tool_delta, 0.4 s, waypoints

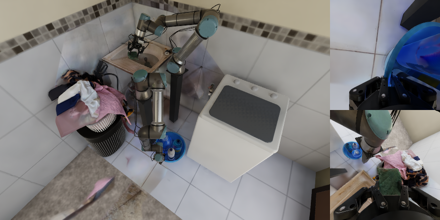R -267 758 1164, -40 89 -21, -87 -44 -22, 63. L -20 1805 647, 16 94 30, 41 -34 85, 8. Camera 1001, 0 79 61, 100 0 0

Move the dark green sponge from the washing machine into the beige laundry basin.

R329461617515504502460 L500500500500500500492
